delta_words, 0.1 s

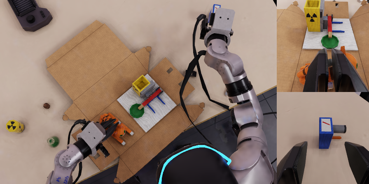R 233 848 410, 15 51 85, 99 0 -17, 53. L -67 845 99, 68 39 62, 67 0 -74, 8. Camera 918, 0 98 22, 100 0 0

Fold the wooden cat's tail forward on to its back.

R right 0 tipaway 0 open 1 L right 2 down 12 near 2 tipnear 1 close 1
